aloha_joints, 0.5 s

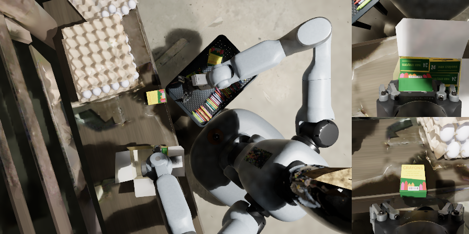R joints -139 -46 83 109 101 -17 11, 531 -23 63, 45 53 -72, 76 -65 0, 85. L joints 88 64 -38 -117 -35 -12 45, 388 263 125, 7 5 -100, -70 71 -1, 67. Camera 404 111 1242, 3 -4 -100, -78 -63 0
[1.534, 1.116, -0.669, -2.035, -0.606, -0.212, 0.779, 0.65, -2.432, -0.808, 1.441, 1.907, 1.757, -0.299, 0.191, 0.83]

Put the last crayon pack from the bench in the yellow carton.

[1.588, 1.111, -0.669, -2.017, -0.596, -0.211, 0.759, 0.49, -2.432, -0.808, 1.441, 1.907, 1.757, -0.299, 0.191, 0.85]
